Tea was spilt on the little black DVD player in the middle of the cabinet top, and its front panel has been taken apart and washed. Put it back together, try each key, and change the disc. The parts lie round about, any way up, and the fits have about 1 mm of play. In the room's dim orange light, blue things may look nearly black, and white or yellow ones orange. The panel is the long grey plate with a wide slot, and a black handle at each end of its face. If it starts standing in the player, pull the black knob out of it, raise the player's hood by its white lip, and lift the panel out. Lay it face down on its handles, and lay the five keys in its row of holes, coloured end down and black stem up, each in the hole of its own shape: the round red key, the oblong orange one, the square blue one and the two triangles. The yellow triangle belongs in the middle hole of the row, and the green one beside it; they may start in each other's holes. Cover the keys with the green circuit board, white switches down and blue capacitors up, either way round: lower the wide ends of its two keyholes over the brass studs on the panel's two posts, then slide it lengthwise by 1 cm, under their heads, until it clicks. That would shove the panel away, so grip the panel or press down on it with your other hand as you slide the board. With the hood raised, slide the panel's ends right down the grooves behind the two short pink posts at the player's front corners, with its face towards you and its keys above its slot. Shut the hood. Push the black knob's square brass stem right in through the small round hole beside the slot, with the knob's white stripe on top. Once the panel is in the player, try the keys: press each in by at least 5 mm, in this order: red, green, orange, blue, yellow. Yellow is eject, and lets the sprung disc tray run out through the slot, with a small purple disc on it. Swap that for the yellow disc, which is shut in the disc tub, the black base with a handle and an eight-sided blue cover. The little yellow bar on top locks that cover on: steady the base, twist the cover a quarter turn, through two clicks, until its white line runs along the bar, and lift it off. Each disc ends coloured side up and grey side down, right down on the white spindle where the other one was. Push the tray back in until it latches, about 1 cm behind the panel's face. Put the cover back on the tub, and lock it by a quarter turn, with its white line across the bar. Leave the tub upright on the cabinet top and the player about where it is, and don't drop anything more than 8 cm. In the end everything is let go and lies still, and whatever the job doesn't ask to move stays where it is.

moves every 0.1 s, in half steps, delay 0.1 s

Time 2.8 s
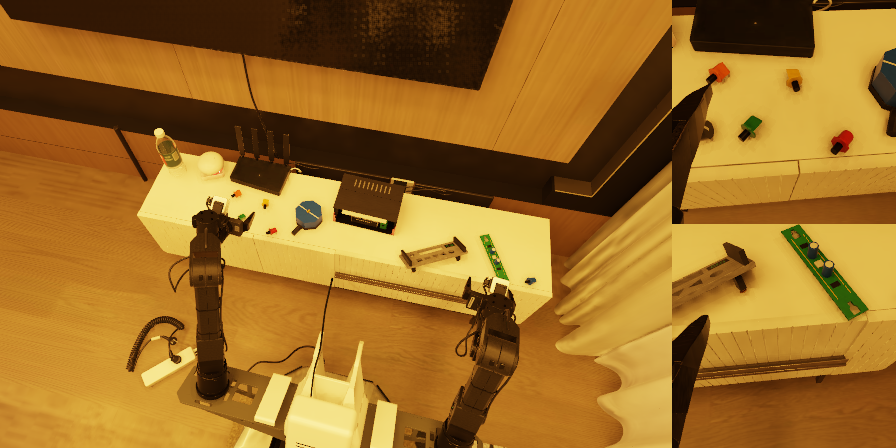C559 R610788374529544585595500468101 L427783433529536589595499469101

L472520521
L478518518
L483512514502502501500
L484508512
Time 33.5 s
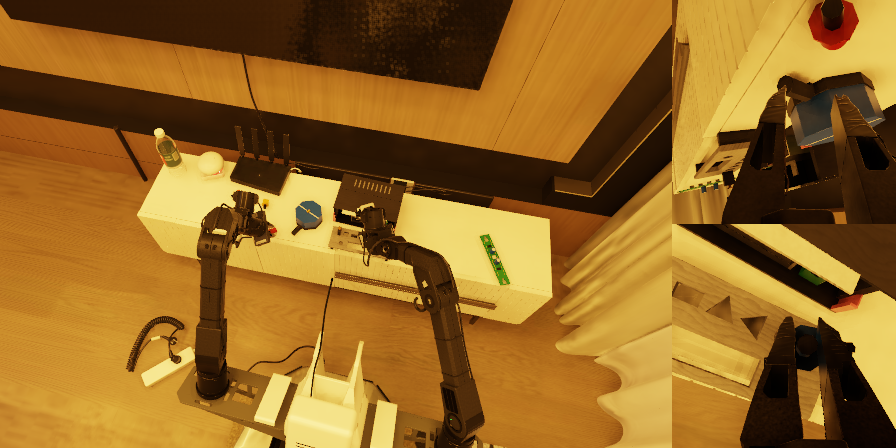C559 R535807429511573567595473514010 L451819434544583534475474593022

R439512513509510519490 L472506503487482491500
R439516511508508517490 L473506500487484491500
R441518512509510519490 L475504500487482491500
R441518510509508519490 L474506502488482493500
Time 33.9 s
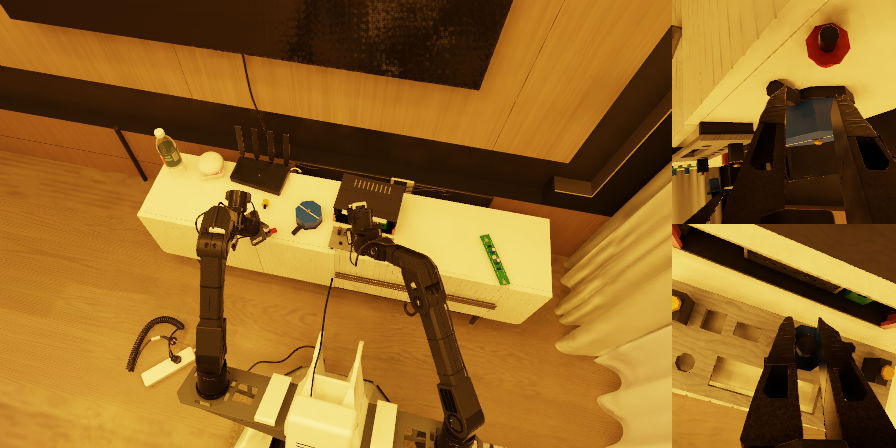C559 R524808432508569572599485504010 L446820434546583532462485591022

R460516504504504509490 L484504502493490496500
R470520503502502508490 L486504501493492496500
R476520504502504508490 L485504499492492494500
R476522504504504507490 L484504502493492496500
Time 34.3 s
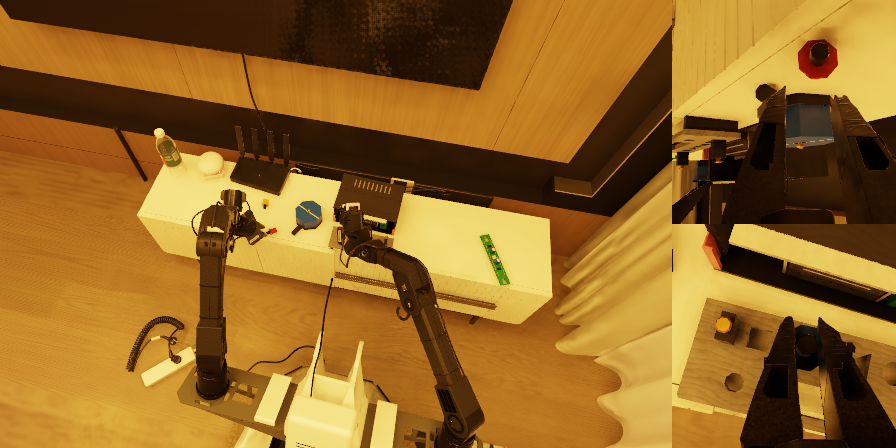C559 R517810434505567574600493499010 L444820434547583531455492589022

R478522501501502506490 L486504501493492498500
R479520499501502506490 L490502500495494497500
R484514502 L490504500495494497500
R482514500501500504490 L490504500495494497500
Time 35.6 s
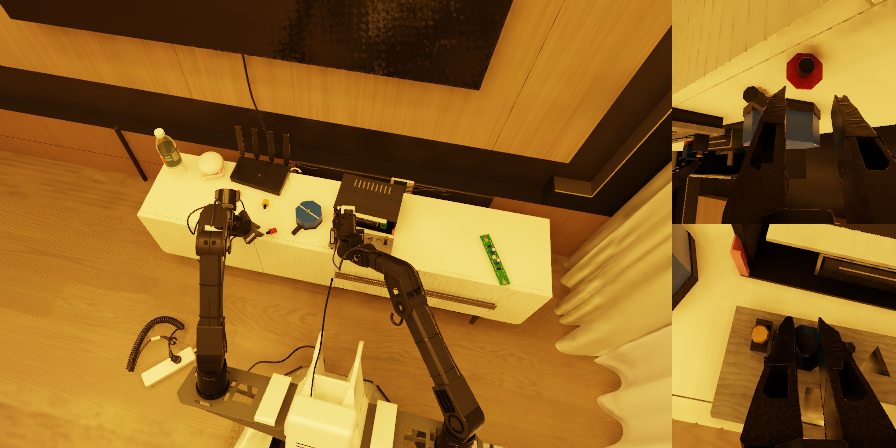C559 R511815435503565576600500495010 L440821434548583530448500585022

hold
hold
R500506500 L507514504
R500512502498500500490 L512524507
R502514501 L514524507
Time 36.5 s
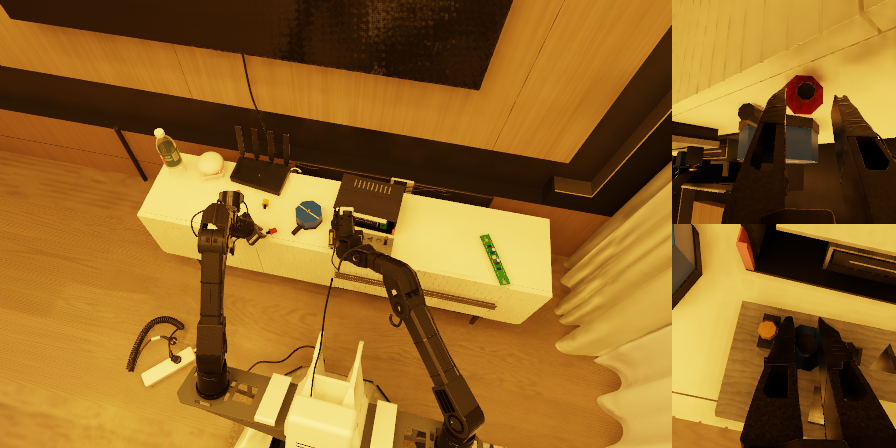C559 R510817435502566575600501496010 L442826436548583529447501585022

R504504501498500499490 L510512508
R504506501 L510508508
R505502503 L510506506
R505502503 L508504506
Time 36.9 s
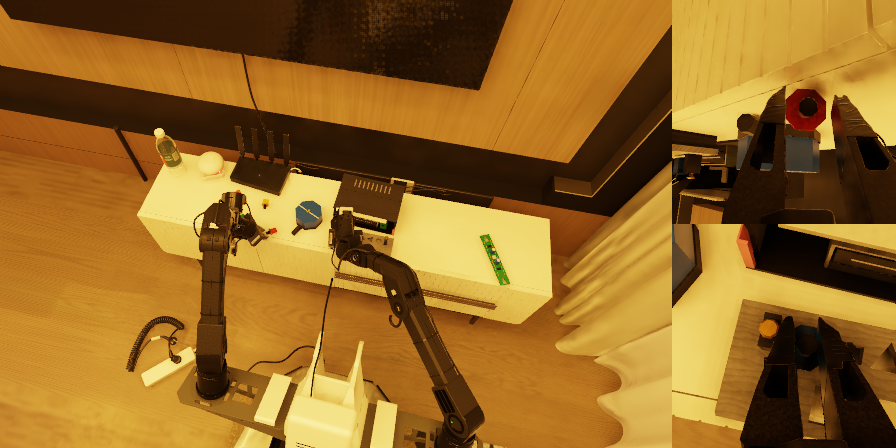C559 R510817435502566575600500497010 L443828436548583529447501585022

R505502503 L505502505502500500478
R505502503 L505500503502500500478
R504502501 L505498503502502501490
L503498503500502502491
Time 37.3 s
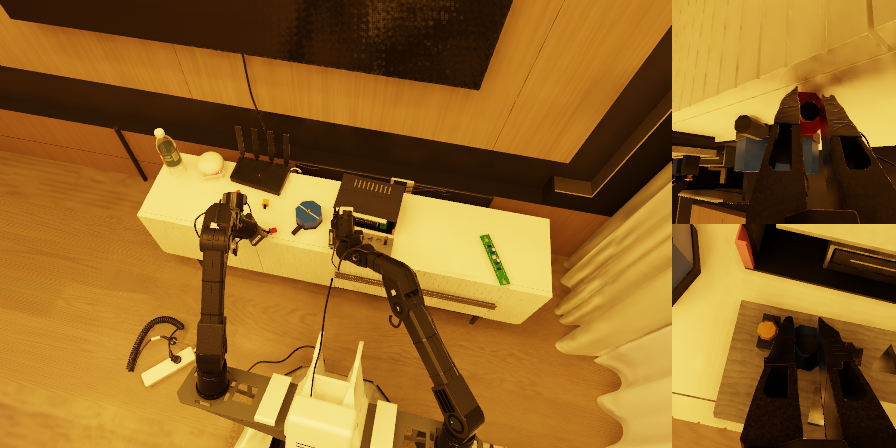C559 R510817435503566575600500496010 L443829437548583529447501585009

L504498501500502500491
L502500501502500500491
hold
hold
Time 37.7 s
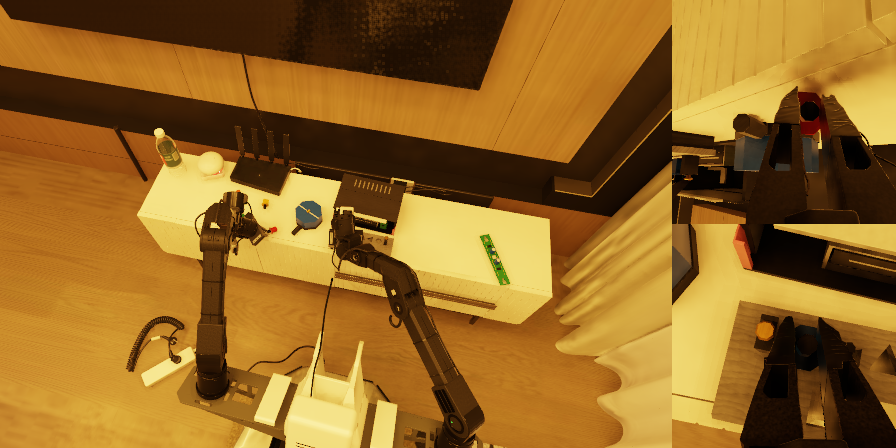C559 R510817435503566575600500496010 L444829437548583530447500585009

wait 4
R500502502
R501502504
R501506504
R500508502
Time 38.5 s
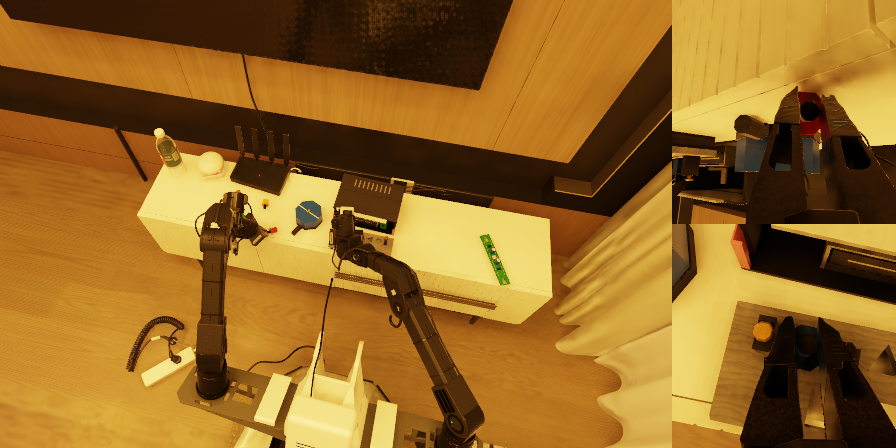C559 R511818435503566575600500496010 L444829437548583530447500585009

R499510502
R499506502
R499508502
R499506502
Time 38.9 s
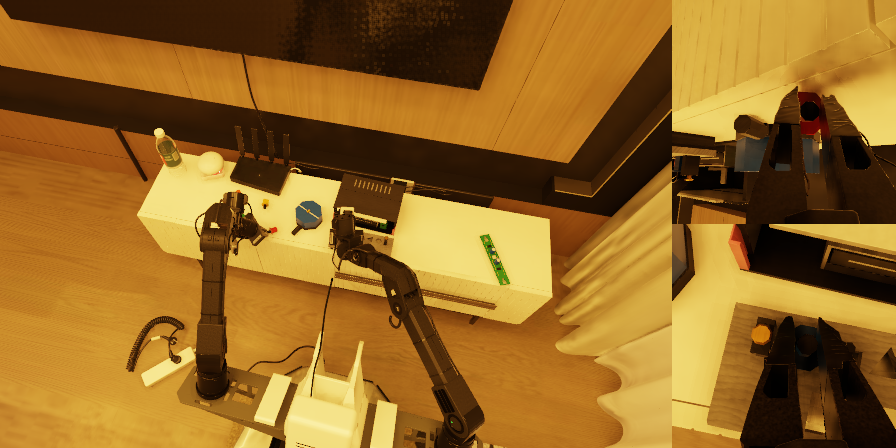C559 R511819436503566575600500496010 L444829437548583530447500585009

R498506500
R498506500
R500504500
hold
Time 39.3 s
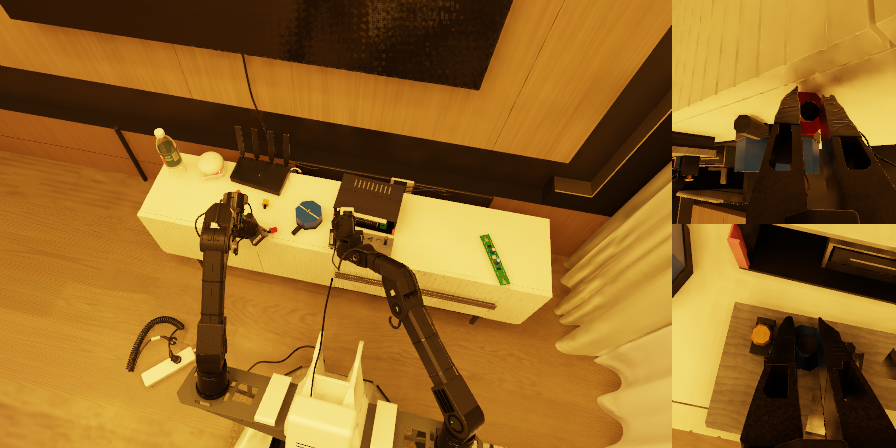C559 R511819436503566575600500496010 L444829437548583530447500585009

hold
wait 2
R500506500
R500514500
R500520498
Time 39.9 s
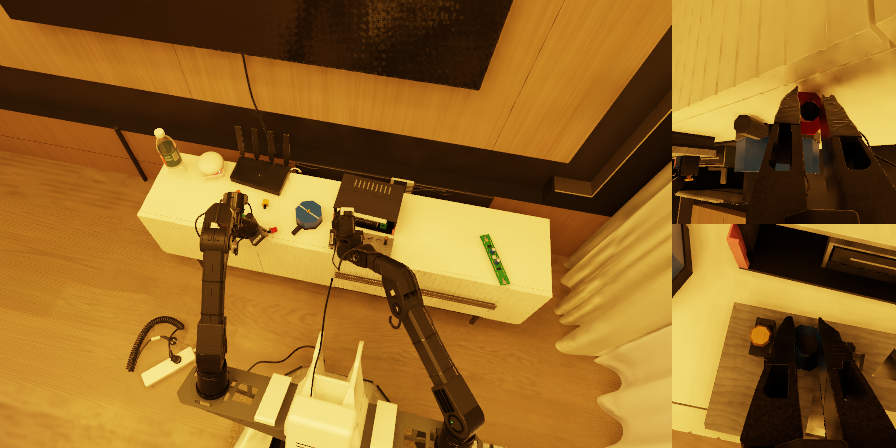C559 R511820436503566575600501496010 L444829437548583530447500585009

R500522498
R498516499
R498510499
R498506499500498500514
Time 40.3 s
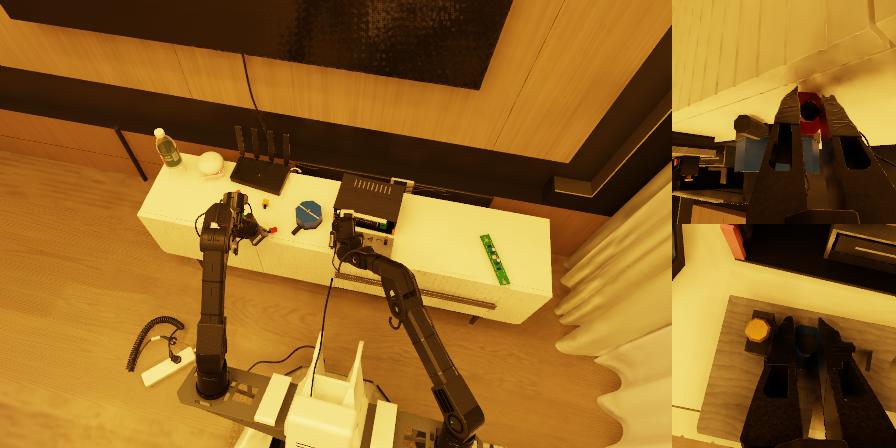C559 R511823436503567575600500496010 L444829437548583530447500585009

hold
hold
R500500498500500498493
R500500498500500498491
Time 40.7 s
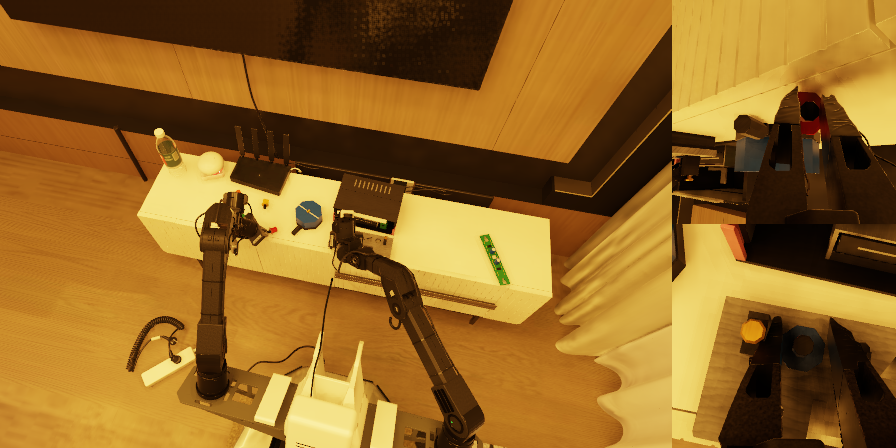C559 R511823436502566575600501496020 L444829437548583530447500585009

R498498499500500500494
hold
hold
hold
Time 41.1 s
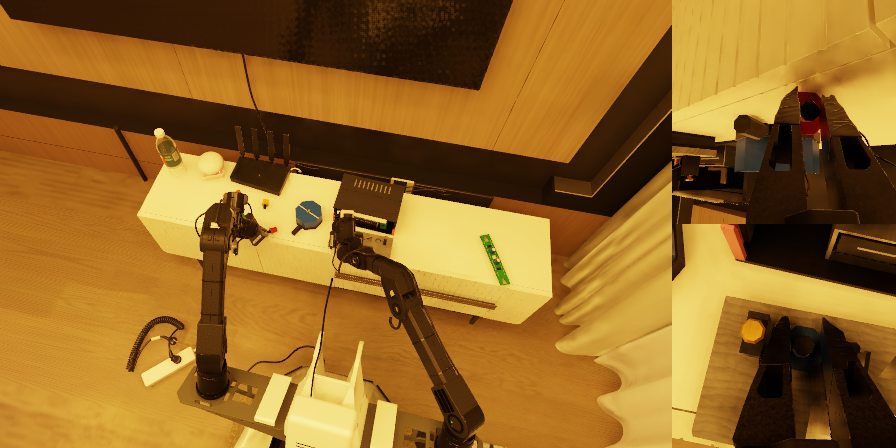C559 R511823436503566575600501496014 L444829437548583530447500585009

hold
R501476485
R501452469
R513430470511496502500
R525412484522492505500
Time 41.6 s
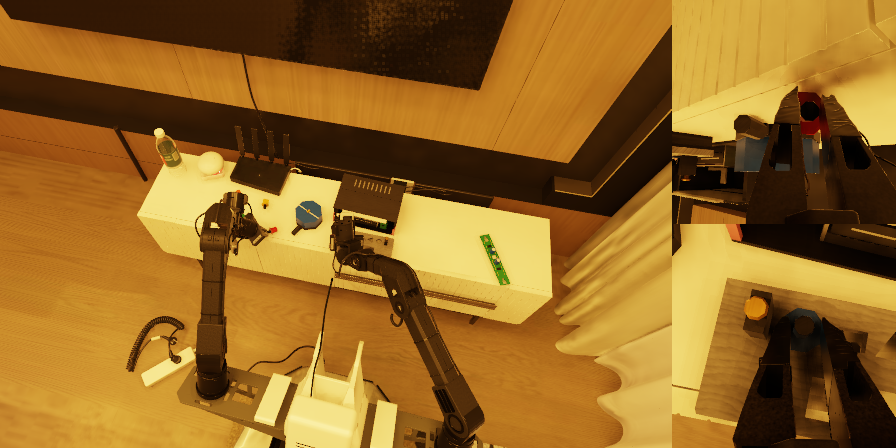C559 R511821432503567575600499497014 L444829437548583530447500585009

R527432493515496504500
R540452503520494506500
R551462508530490505500
R568482502531490501486 L500470500500502502492
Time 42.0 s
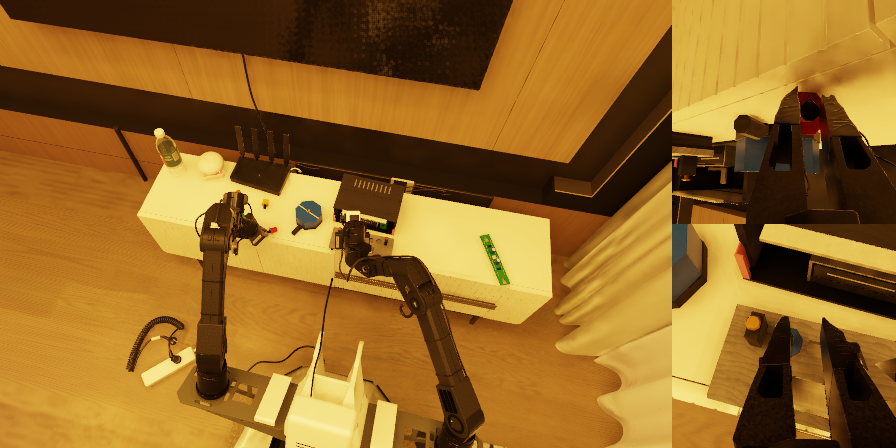C559 R515809431496554584600503503014 L444829437548583530447500585009

R568490502531490501486 L500438502502504501492
R546496501519494502500 L501444506506502501492
R548502501521496501500 L520452507514514505492
R550504502527490502500 L538462495516524508492
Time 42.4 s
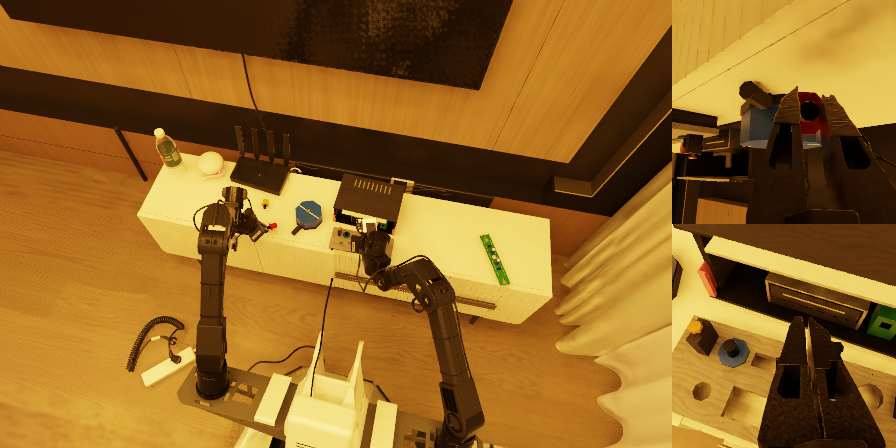C559 R525808432490539592599502510000 L445821437547583530449497586009

R562530500531490501500 L550462494521530509492
R571550504531492501500 L551462498523532511492
R546552512520496499500 L548476495521530511492
R527540520510500498500 L550480494521530511492
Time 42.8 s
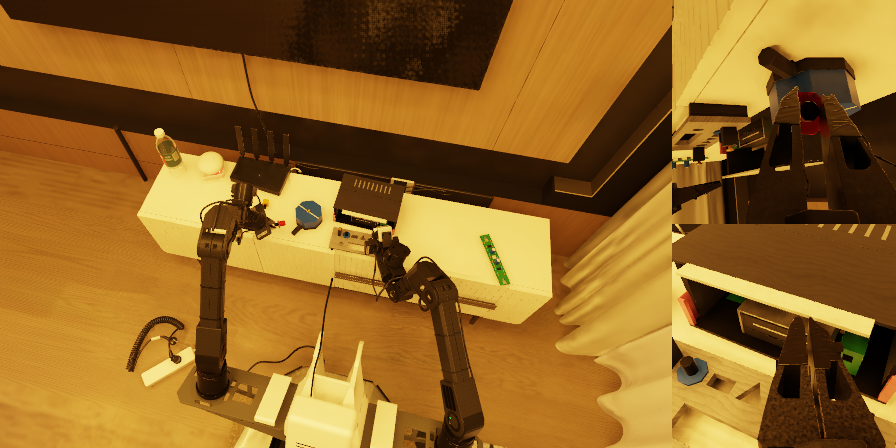C559 R535809433483517597599502517000 L453814437547582533468481593009

R511510530 L550484494521530511492
R509492537 L550484494523530511492
R509466527 L548486495521530511492
R505448513 L548488493522530513492
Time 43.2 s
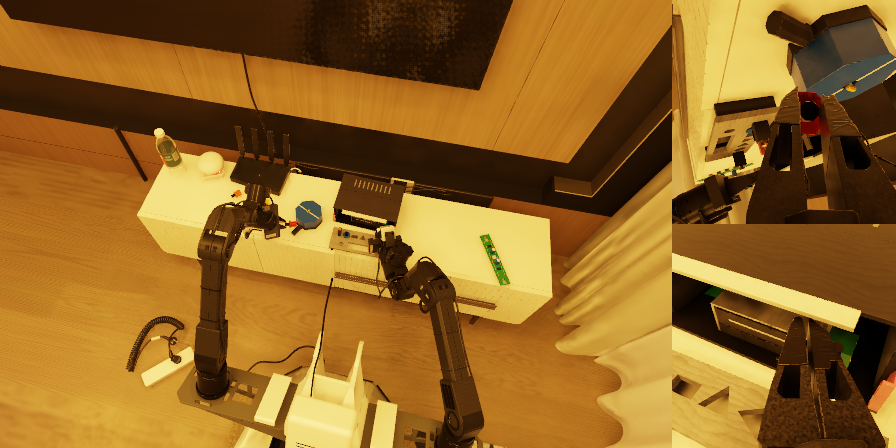C559 R537812438482515597598500518000 L462812436546581535490466593009

R503430512 L549488497522530513492
R507418519 L550486496521530511492
R509416529507502502500 L550492496521528511492
R512420534507502502500 L550494496522528513492
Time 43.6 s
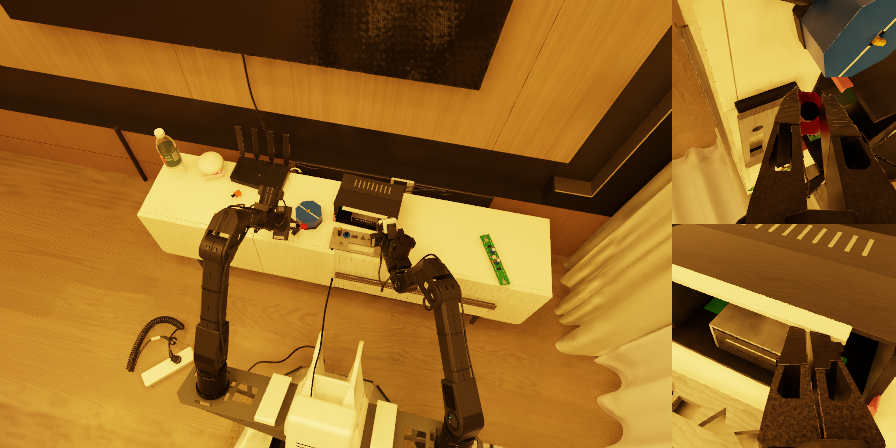C559 R538805440482518597598500518000 L471810434546581537513453587009

R514430540507502502500 L550494494522530513492
R515436544505502503500 L550496494520530514492
R516446548 L549494497520528514492
R518456551 L551492498522528513492
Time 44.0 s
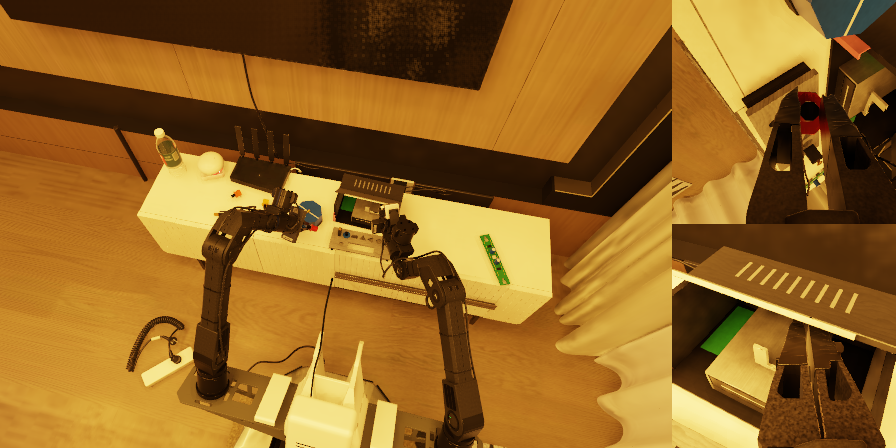C559 R539795447482517597598500518000 L480810433545580540535443575009

R515470504 L551492498522530515492
R511482458504500501500 L550492496522530515492
R516504430498492499500 L549492497520528514492
R531506431493486498500 L547492497517526512492
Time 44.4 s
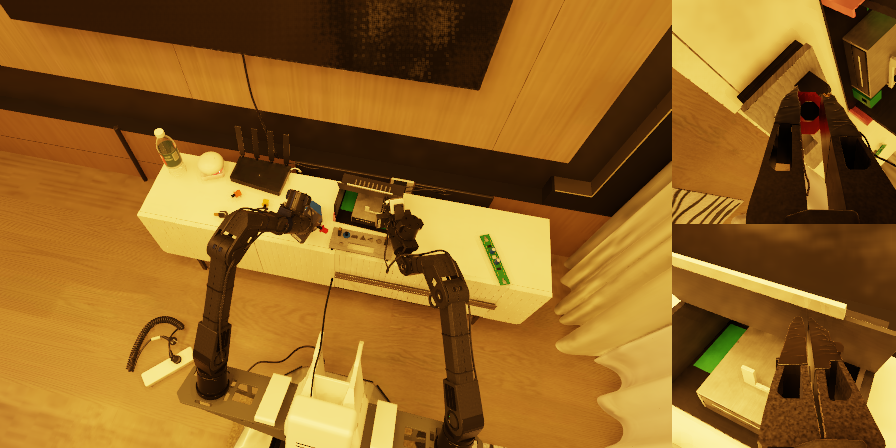C559 R542791446482515597598500518000 L489809432544579543555439556009

R531500451496490499500 L533496500512516507492
R544500459495490497500 L529496499512514507492
R544508450495482497500 L529498499515518511492
R553514446493482496500 L535494500515520511492
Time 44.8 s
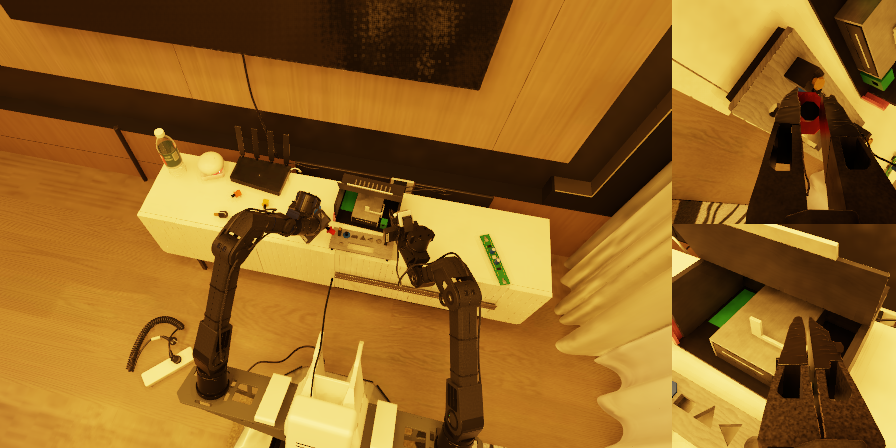C559 R546794435472520594596501529000 L495808432544578544566439543009

R557516447493484496500 L535494500513518511492
R555514446493482496500 L534496498513520511492
R555514448493482496500 L534496496513520509492
R556516450493482496500 L532498496513518511492
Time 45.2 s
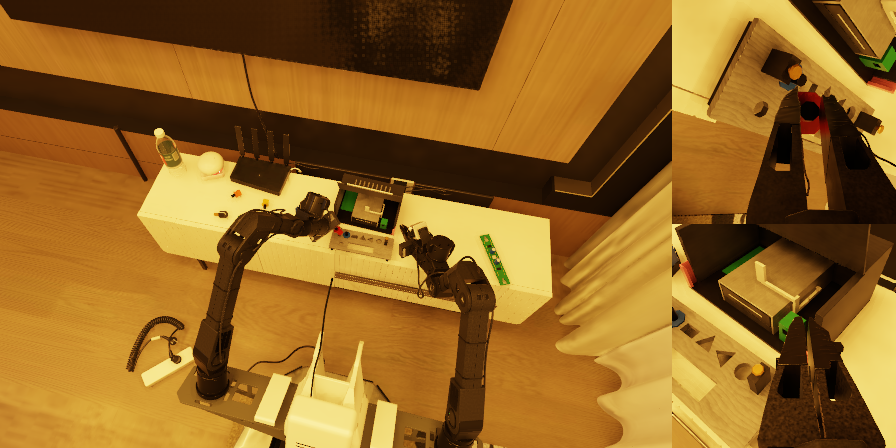C559 R555798425459526587591501542000 L502807432544577546576441527009

R557518447493480496500 L533498498515518513492
R555520448493482496500 L534496498513518511492
R538512470495492497500 L538498497515522513492
R519502491 L545496497518526516492
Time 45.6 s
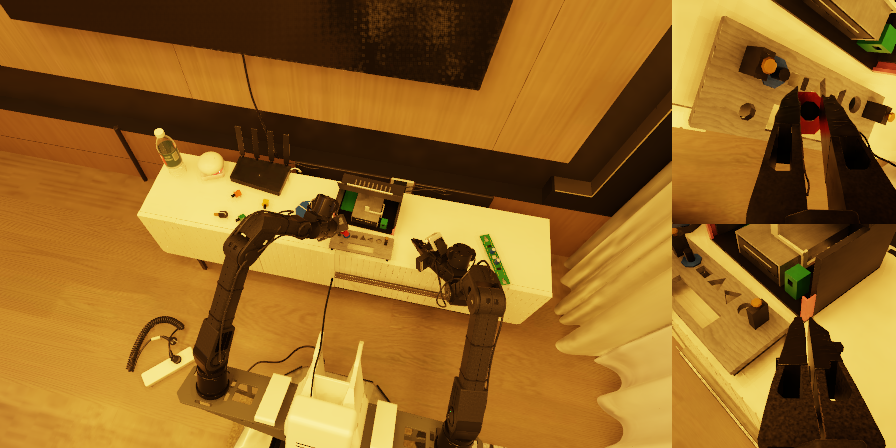C559 R564801415448531580584501554000 L508807431543576548584446511009

R504496499 L550498496519528518492
L550498496519528518492
L550498496519528518492
L548500495521526518492
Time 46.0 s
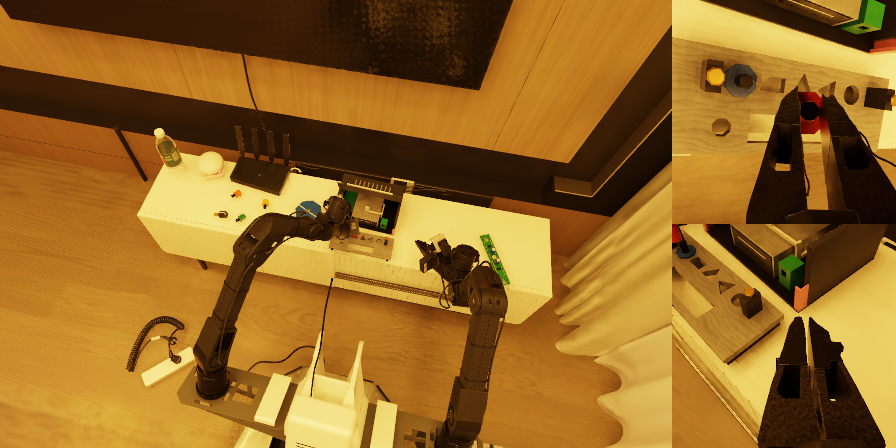C559 R565802415449531580584501554000 L517807431542575550590458487009

L549500497521526518492
L550502496519526518492
L551504498519526518492
L550506496519526518492
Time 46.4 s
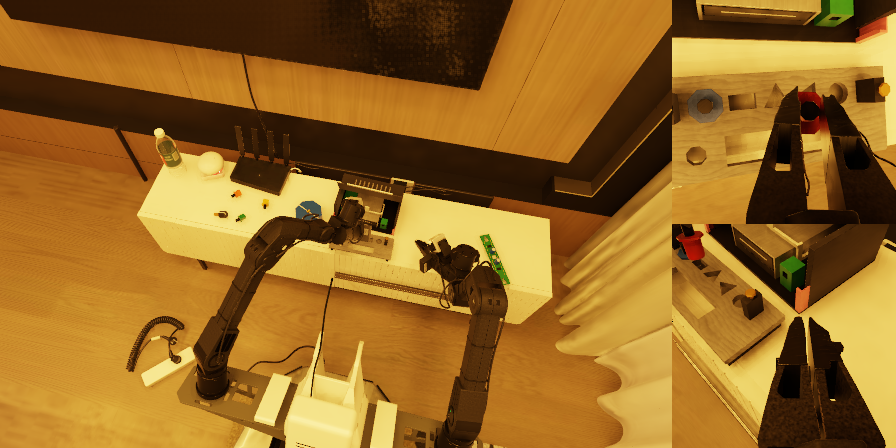C559 R565801415448531580584501554000 L526807430542574553590474466009

L546510495517526519492
L542510496516522517492
L531508499513516511492
L522512499508510508492
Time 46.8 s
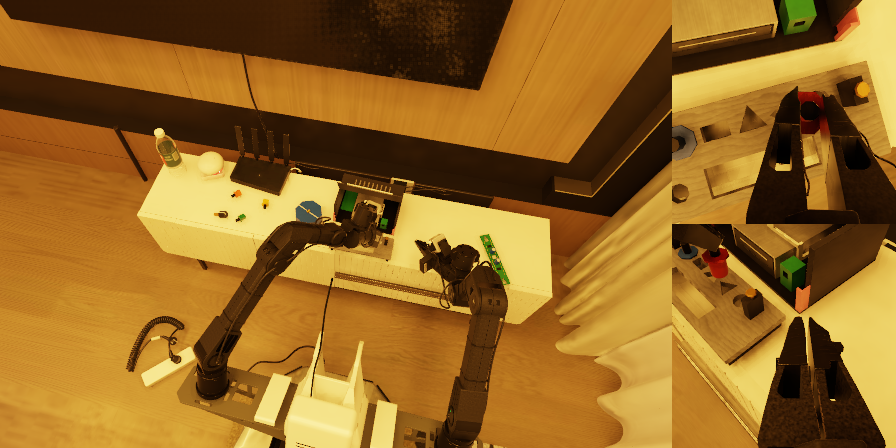C559 R565801415448531580584501554000 L534809429541573555585490449009

L515514501506508507492
L513512501505506505492
L510512500505506503492
L511510502505506503492
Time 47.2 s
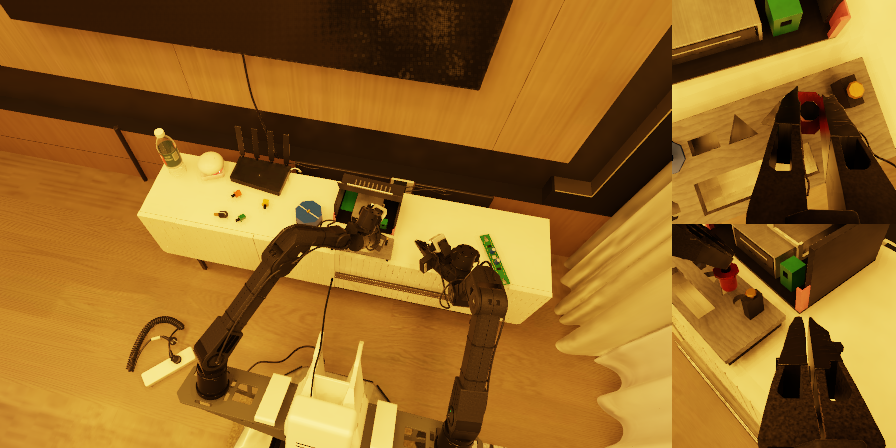C559 R565801415448531580584501554000 L536812429541573555583496444009

L511510502505506503492
L512512499503506505492
L508506500
L504500501
